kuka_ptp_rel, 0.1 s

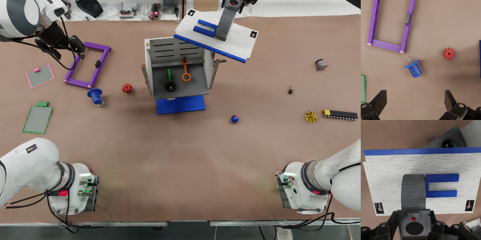R joints 48 8 -6 -71 -3 84 -114, 460 -130 536, 11 -1 -99, 40 92 3, 49. L joints 39 -31 -44 -134 -20 113 7, 436 452 333, 0 0 -100, 1 -100 0, 86. Camera -51 23 935, 35 0 -94, 0 -100 -1

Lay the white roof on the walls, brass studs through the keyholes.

R: PTP_REL {A1 0.42, A2 1.10, A3 0.63, A4 1.22, A5 -0.35, A6 0.32, A7 -1.50}
R: GRIP(8.2)
